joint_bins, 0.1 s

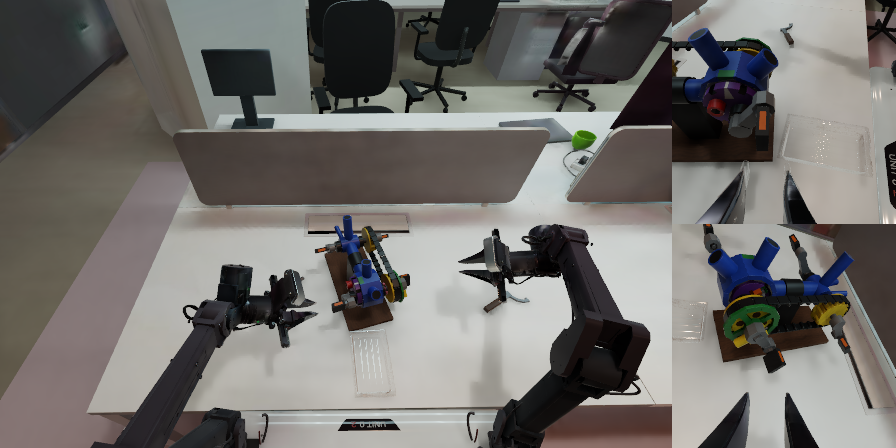R joints -16 95 85 -81 -63 -114, 333 -245 235, 24 86 -45, 94 -10 31, 21. L joints -7 60 47 -35 55 46, 235 120 212, 24 -86 -45, -96 -27 0, 21. Camera -120 72 890, 67 0 -74, -1 -100 0

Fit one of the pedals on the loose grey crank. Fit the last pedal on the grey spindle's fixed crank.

128 128 128 128 128 128 65 132 128 130 121 131 134 63
